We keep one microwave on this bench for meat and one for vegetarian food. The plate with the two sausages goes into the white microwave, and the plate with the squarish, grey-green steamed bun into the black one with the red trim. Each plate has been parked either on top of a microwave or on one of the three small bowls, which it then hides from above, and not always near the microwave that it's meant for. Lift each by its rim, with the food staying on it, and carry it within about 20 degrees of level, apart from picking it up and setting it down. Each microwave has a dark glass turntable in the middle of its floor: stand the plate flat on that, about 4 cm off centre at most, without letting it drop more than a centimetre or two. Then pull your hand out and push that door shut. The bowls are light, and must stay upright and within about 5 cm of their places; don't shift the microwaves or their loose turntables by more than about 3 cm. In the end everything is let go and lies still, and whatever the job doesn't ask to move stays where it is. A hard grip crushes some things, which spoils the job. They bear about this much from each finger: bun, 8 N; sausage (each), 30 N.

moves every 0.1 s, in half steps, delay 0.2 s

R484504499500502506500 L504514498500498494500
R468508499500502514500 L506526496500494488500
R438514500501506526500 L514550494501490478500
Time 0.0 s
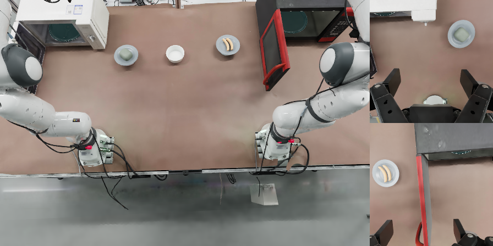C573 R634685449497600498600503499087e627634334 L357687447501600498600499498088e361636331

R414520499503508536500 L520570493503484466500
R422518500503510534500 L516566489503484468500
R418518497505512536500 L517568483505482466500
R412516493505512540500 L521566477507484464500
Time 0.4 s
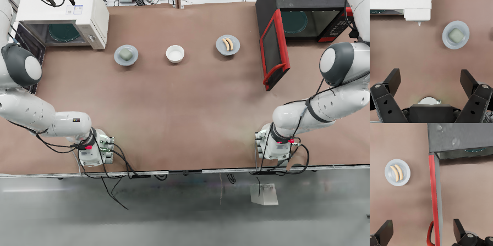C573 R624688450484599498599516498087e627634334 L360696448512599498599488503088e360636331

R418512491505512538500 L521554475507486466500
R416510485505512538500 L521556471509486464500
R410510485507514540500 L523558473509484464500
R418506483507512536500 L521552475511486466500
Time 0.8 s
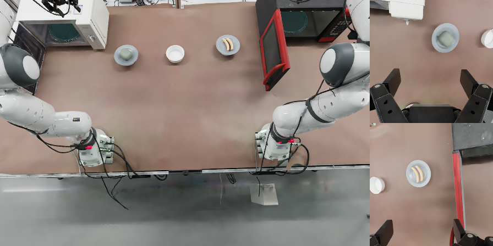C573 R612692451467594500594533495087e627634332 L362708447528596500595473511088e359635329

R415508481507512538488 L521556475511486466486
R409508481509512540488 L521560475513486464486
R416506483509512536489 L519550477513486468487
R415510481509510536487 L519552477513486468488
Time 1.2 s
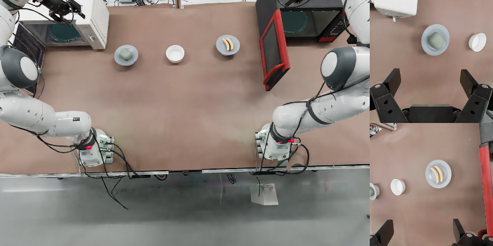C573 R602694451452588503587548491081e627634330 L365717446541591504590459516081e358635327

R411510481509510536487 L519550479513486466488
R410510483509508536488 L519548481513486466489
R406512483511508536486 L517550481515486468487
R404512483511508534486 L517552483515486468488
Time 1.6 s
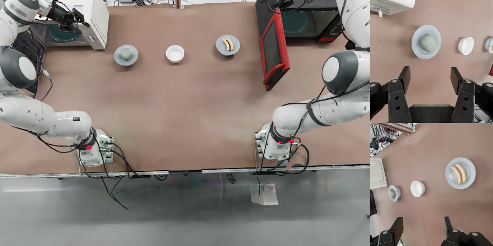C573 R589697451437578508577563488062e626633326 L367727445555583511581444520062e358635326

R402512483511508534488 L516556485515486468489
R429504482509506524500 L510540488511490478500
R430504484509508524487 L508546490511488478487
R424502486509508526487 L508552492511484476486
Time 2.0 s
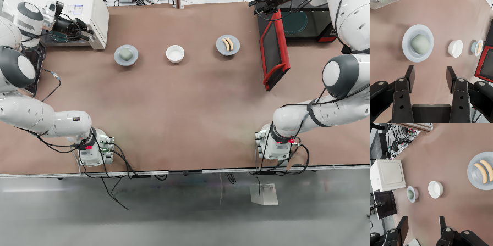C573 R575701450426566512565575487048e626633325 L370736442566573518570432522050e357635326

R412504485511508530488 L510564492513482474487
R432504484509506522500 L504556492511486480500
R432506486509506520500 L502562488511484482500
R426506490509508522500 L504562490513482480500
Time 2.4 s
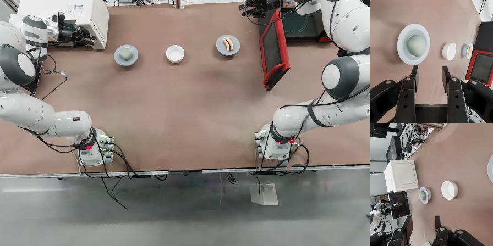C573 R563704450418556516554583488035e625633324 L373745440572564526560423523036e356635328

R414506491509510526500 L506572486513478478500
R434508492507508520500 L502558488511482484500
R432514494507506520500 L500564486511482484500
R428514502507506522500 L502564488513480484500
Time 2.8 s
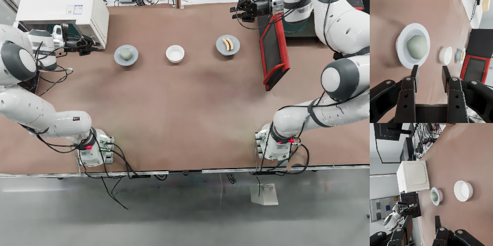C573 R550706448413545520543589489035e624633324 L375756437576555535549416524036e355637333

R416518505509508524500 L504572486515476480500
R432518506507506516500 L502558486511482484500
R428522508507506516500 L506560488511482484500
R424518510507506518500 L508558494513482484500
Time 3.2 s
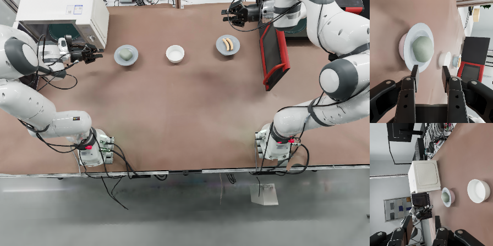C573 R541708447409535523534594490035e623633326 L376765435576548543542412524036e354639338

R416518511507508520500 L512564496514480484500
R432516512506506514500 L508552496510484488500
R436516514506506510500 L508546500508488490500
R441508520506506510500 L508532508508490492500
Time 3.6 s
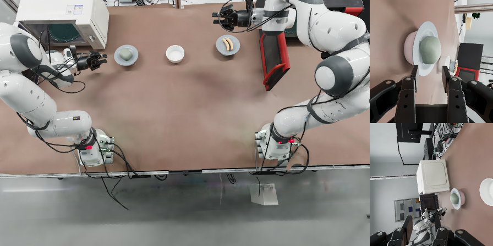C573 R530711446407526526525596492035e620634331 L378775433575541551534409524036e353642346

R443502524506506510500 L508524512508490494500
R447500524506504508500 L508520514508492494500
R453502525504504506500 L508516514508492496500
R459500525504504506500 L506512514508492496500
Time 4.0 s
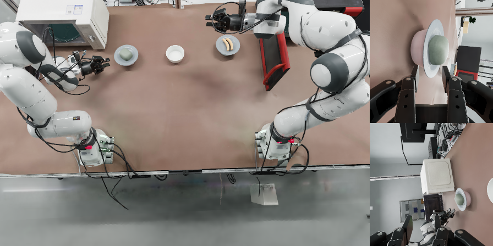C573 R523714446406522527520598493035e618635335 L380781433575538555530408524036e353646353

R471498523504504504500 L502508514506494496500
R473496523504504504500 L503506516506496496500
R475494523504504502500 L503506518506496498500
R471494523504504502500 L505508520506494498500
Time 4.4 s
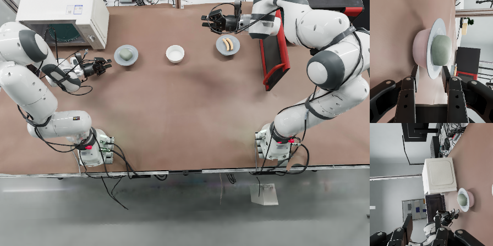C573 R518715447406520527518598493035e616636338 L382783433574537556528407523036e353647356

R469496521504504502500 L507510520506494498500
R471496521504504502500 L505510518506496498500
R477498519504504502500 L503506516506496498500
R483496519504504502500 L499502516504496498500
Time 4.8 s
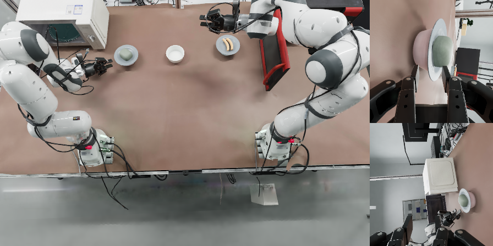C573 R515715447406519527518598494035e615636339 L383785434574536557528407523036e353648358

R487494520504506502500 L500500514504496498500
R487492518504504502500 L500496514504496498500
R487492516 L500496514504496498500
R490494514 L498498510504496498500
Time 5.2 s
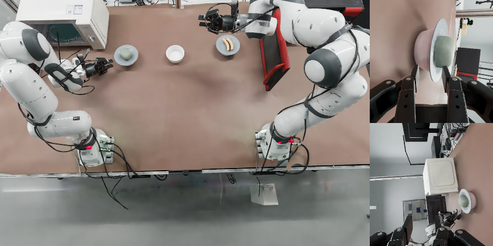C573 R515715448406519528518598494035e614636340 L383786434574536557528407523036e352649359

R492498510 L498500506
R496500506 L496500502
hold
hold
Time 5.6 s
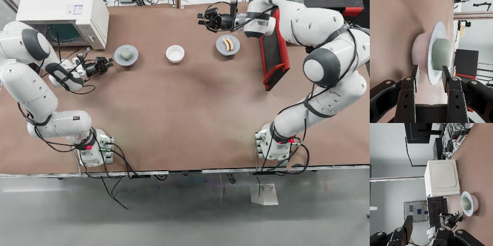C573 R513714450406518529517598495035e614637341 L383785435574534558527406522036e352649359

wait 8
L504502502
L508504504
L516508509
L524514515
L529520519
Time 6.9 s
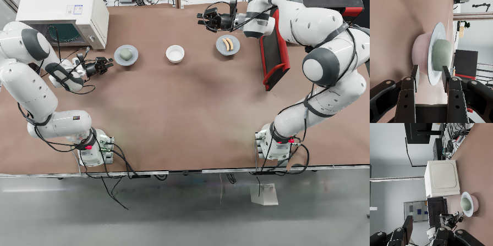C573 R513715450406518529517598495035e614637341 L383785436573534559526406522036e352650360

L533526523
L531528523
L529528521
L522524515
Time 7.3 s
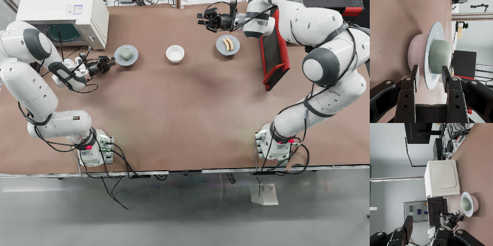C573 R513715450406518529517598495035e614637341 L387786438573532560525405521036e353651361

L514520510
L508516506498502506494
L504514504498502506494
L504512502498500504494
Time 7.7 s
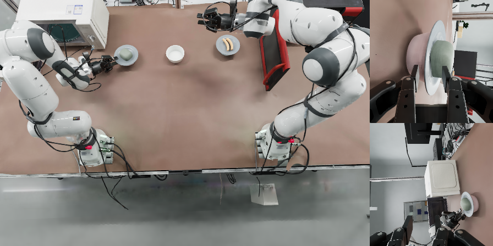C573 R513715450406518529517598495035e614637341 L390788441574532559525405521036e354653363

L504512500
L504512500
L504512498
L504510500
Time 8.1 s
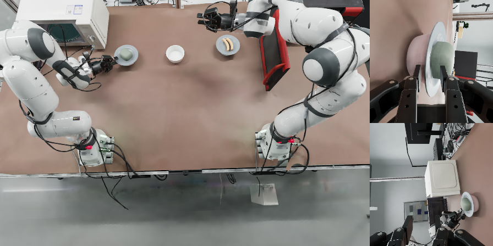C573 R513714450406517529517598495035e614637341 L390788441573533559525405521030e354653364

L502506500
hold
hold
L496500500500500500490
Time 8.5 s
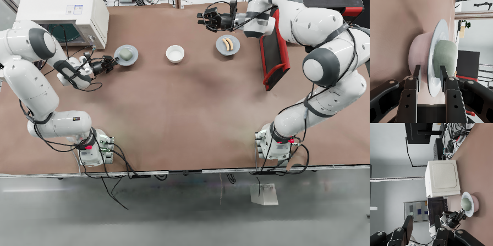C573 R513714450406517529517598496035e614637341 L391789441573534559526406522030e354653364

L496500500500500500490
L496500500500500500483
L498498500500500500492
L500496500500500500481
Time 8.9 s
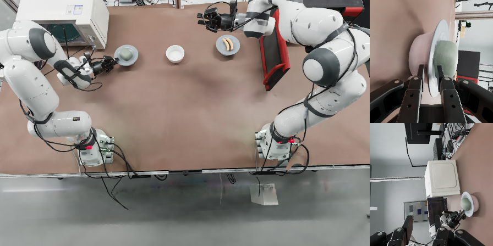C573 R513715450406518529517598495035e614637341 L390789441573534559527406522020e355653364

L502496500500502500487
L502494500500502500488
L502494498500502500493
L500486496502500496493
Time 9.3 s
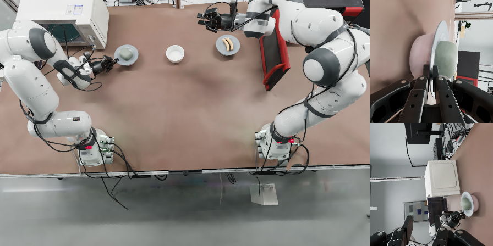C573 R513714450406518529517598495035e614637341 L390789441573534559527406521007e355653364

L500478494504500492494
L500452494510500486494
L498432492515500480495
L496414488515500482495
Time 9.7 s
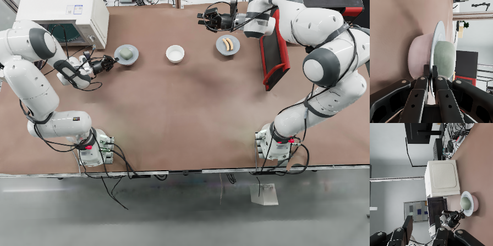C573 R513714450406518529517598495035e614637341 L391787442574532560525405520005e354653364

L495398484513500484500
L497400482510502488500
L499404478508502490500
L501422474504504492497
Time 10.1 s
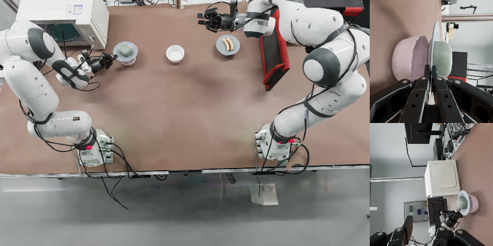C573 R513714450406518529517598495035e614637341 L390781444575523562518403514004e354652363

L501440472500504492497
L501454472498504492497
L501462472498504494497
L501466474498504494497
